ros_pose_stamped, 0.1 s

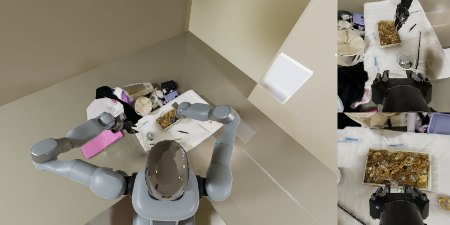R 590 -45 33, 20 22 -96, 70 -71 -1, 35. L 454 227 137, 27 -51 -82, -88 -47 0, 49. Camera -155 3 1297, 55 0 -83, 3 -100 2
right_pose: {position: {x: 0.5896, y: -0.0454, z: 0.0327}, orientation: {x: -0.915, y: -0.373, z: -0.136, w: 0.062}}
right_gripper: {position: 0.0351}
left_pose: {position: {x: 0.4537, y: 0.2270, z: 0.1372}, orientation: {x: 0.818, y: -0.491, z: 0.257, w: 0.154}}
left_gripper: {position: 0.0494}

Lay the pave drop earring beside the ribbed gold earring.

right_pose: {position: {x: 0.5924, y: -0.0473, z: 0.0264}, orientation: {x: -0.915, y: -0.377, z: -0.135, w: 0.057}}
right_gripper: {position: 0.0364}
left_pose: {position: {x: 0.4537, y: 0.2269, z: 0.1371}, orientation: {x: 0.817, y: -0.492, z: 0.257, w: 0.155}}
left_gripper: {position: 0.0503}
